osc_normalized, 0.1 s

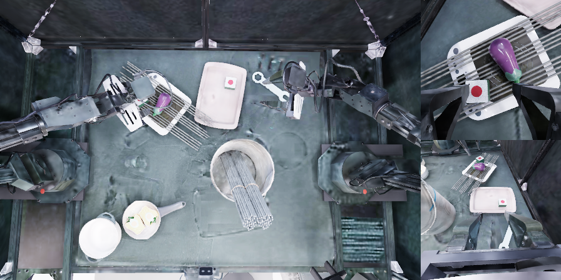R 231 -174 135, 13 80 -59, 99 -14 2, 52. L 207 191 106, 32 -32 -89, -86 -50 -13, 52. Camera 3 -2 882, 12 -2 -99, 1 -100 2

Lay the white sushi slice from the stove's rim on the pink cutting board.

[-0.030, -0.035, 0.027, 0.071, -0.019, 0.002, -0.99, 0.032, 0.029, -0.011, 0.039, 0.055, 0.028, -1.00]
